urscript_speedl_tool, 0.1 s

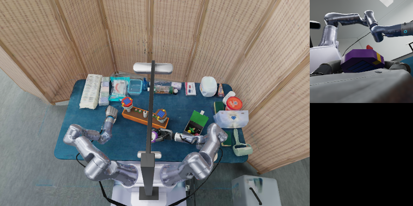R 22 1187 453, -82 -44 -36, -55 44 71, 73, tips -16 85 133, -22 149 134, -28 82 85, -45 82 78, -63 85 72. L -304 1280 646, -25 97 7, 24 0 97, 68, tips -2 80 135, 12 142 149, 16 84 79, 34 89 74, 51 88 66. Camera 1331, 2 85 52, 100 -3 0

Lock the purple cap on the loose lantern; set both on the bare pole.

speedl(in_tool([0.007, 0.006, 0.015, -0.09, 0.42, 0.19]), a=5) # right
rq_move(187) # right
set_thumb([0.000, 0.000, 0.000]) # right
set_index([0.000, 0.000, 0.000]) # right
set_middle([0.000, 0.000, 0.000]) # right
set_ring([0.000, 0.000, 0.000]) # right
set_little([0.000, 0.000, 0.000]) # right
speedl(in_tool([0.000, 0.000, 0.000, 0.00, 0.00, 0.00]), a=5) # left
rq_move(200) # left
set_thumb([0.000, 0.000, 0.000]) # left
set_index([0.000, 0.000, 0.000]) # left
set_middle([0.000, 0.000, 0.000]) # left
set_ring([0.000, 0.000, 0.000]) # left
set_little([0.000, 0.000, 0.000]) # left
